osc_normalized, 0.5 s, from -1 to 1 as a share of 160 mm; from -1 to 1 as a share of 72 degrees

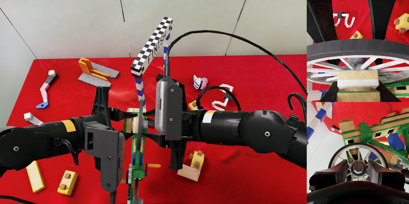R 213 19 277, 31 77 -56, -91 7 -41, 35. L 217 60 274, 44 -65 -62, -77 9 -63, 31. Camera 13 -3 693, 52 3 -85, -1 -100 -4

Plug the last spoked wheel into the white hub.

[-0.004, -0.046, 0.030, -0.001, 0.000, -0.002, 0.29, 0.000, 0.000, 0.000, 0.000, 0.000, 0.000, 1.00]
